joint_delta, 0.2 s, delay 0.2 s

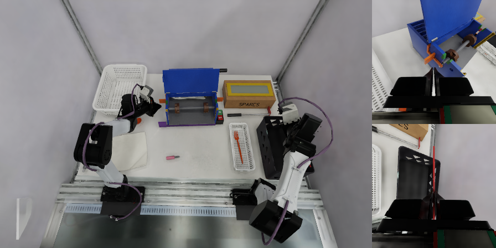R joints -29 51 50 -36 -4 -48, 240 -457 220, 74 -33 -58, 9 -81 58, 4. L joints -7 98 46 31 34 2, 432 165 125, 72 -64 -27, -62 -77 18, 0. Camera -171 2 960, 51 2 -86, 3 -100 0

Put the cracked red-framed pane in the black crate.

R498486413579502500496
